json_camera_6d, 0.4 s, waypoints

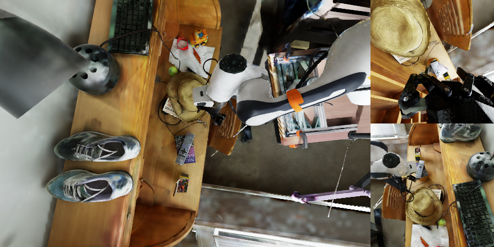R 97 -27 696, -9 38 92, 73 66 -20, 84. Camera 944, 0 -6 -100
{"arm": {"position": [0.097, -0.027, 0.696], "rotation": [0.681, -0.653, 0.330, 0.727, 0.658, -0.199], "gripper": 0.084}}

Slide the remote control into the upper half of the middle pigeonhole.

{"arm": {"position": [0.026, 0.082, 0.765], "rotation": [0.392, -0.745, 0.540, 0.893, 0.450, -0.026], "gripper": 0.084}}
